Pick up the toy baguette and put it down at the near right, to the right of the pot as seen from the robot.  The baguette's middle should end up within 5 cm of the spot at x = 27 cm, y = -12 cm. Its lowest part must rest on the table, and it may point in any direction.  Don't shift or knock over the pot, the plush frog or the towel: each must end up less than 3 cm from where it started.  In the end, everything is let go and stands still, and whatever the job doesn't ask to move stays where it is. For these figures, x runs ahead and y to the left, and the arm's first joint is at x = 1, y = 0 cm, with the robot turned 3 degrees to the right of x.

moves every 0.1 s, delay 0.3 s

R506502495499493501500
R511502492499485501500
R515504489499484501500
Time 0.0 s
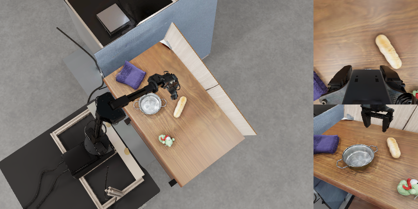C572 R514819364507600504448500585050

R515505487498485502500
R515506488498485502500
R515507489498485502500
R509504494499491501500
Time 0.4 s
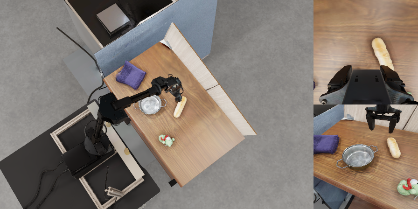C572 R518820360505600504432501573050

R507505495499492501500
R507506496499489502500
R507507495499490502500
R504504497499494501500
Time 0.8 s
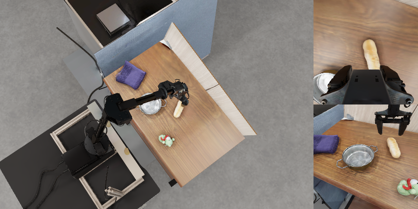C572 R523823356503600502420501561050

R502504499500495501500
R502504501500493501500
R503506501500493501500
R503507500500493501500
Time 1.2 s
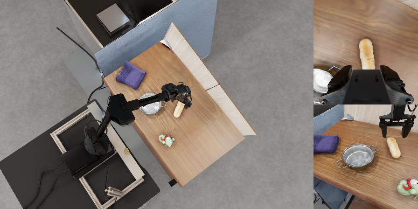C572 R525825353502600502414500551050

R503507501499493500500
R502504502499495500500
R501501503
R501499503
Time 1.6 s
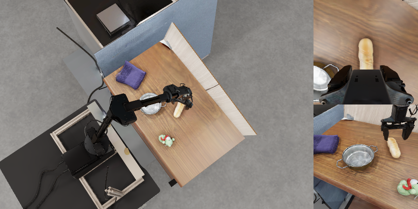C572 R526827352499600501410499544050

R501499502
R500499502
R500499502
R500499502
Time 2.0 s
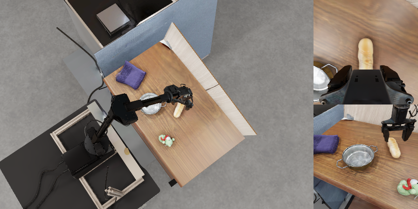C572 R526828352499600501409499542050

hold
hold
hold
R498508501
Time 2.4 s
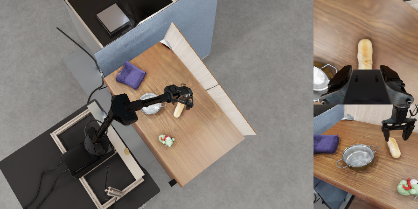C572 R527828353499600501409499542050

R495514504499499500500
R495519503
R496521503
R497520501
R498517500
R498513501
R498510501
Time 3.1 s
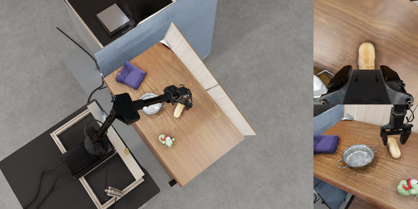C572 R526834354500600501409499540050

R499506501500500500460
R498503501500499500460
R498502500500500500462
R499502500500500500470
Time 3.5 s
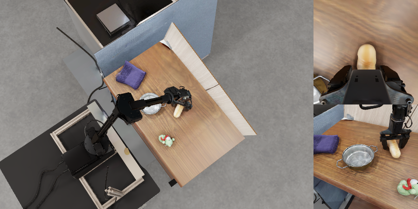C572 R526838354499600501409499540044

R499501501500500500470
R498502501500500500470
R500489501
R501477501
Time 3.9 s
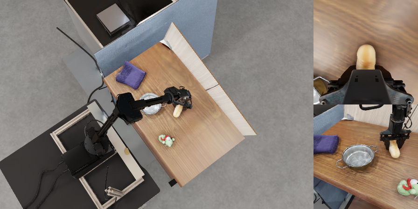C572 R526838354499600501409499540031

R501464501
R501455501
R504464502
R503481501
R501493500
R501495500
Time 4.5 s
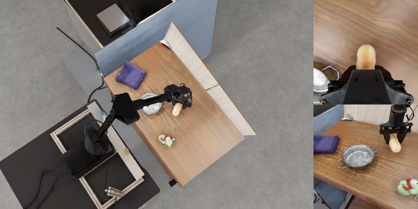C572 R525829354497600500408497540031

R501494500
R501494500
R501496500
R500497500
R500497500
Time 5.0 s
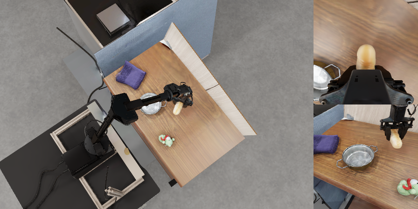C572 R526827354498600500408498540031

R500498500
hold
hold
hold
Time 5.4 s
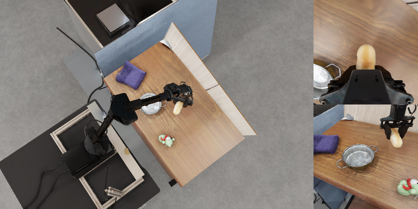C572 R526826354498600501408498540031

R495499491500508500490
R490499482500516501490
R487498477500519500490
R487499475500519500490
R489499475501520499490
R488500475501520499490
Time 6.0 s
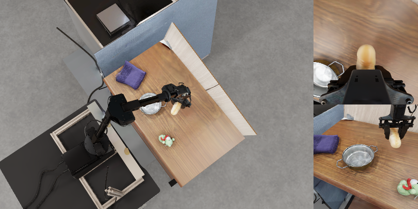C572 R523825351497600500413497550031

R488502475501520499490
R488504475500521499490
R489513478500517499490
R491519482501513499490
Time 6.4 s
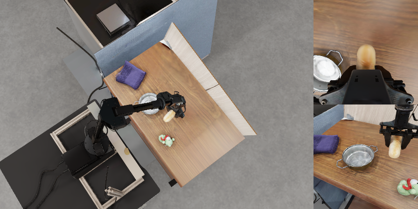C572 R517825342496600500429497571031

R494515488500509500490
R497515493500505501490
R500517498
R499518497
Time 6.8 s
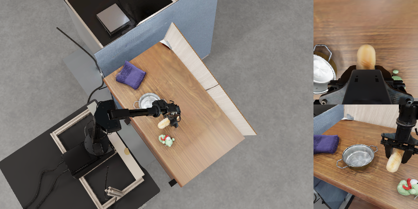C572 R513829335497600500444498583031

R498517498
R498515497
R498513498
R498513498
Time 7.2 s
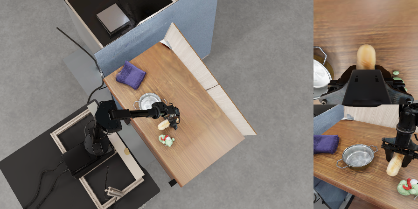C572 R513832334500600501446499584031

R498513498
R498514498
R499513499
R498510498
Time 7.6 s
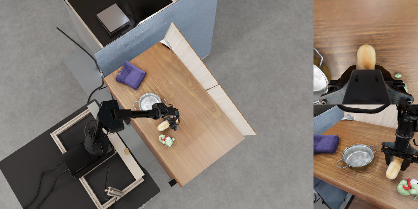C572 R513835334499600501446499584031

R499507498
R499506499
R499506499
R499505498
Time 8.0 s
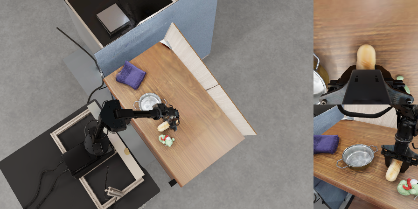C572 R513837334499600500446499584031

R499505499
R499504499
R499503499
hold
hold
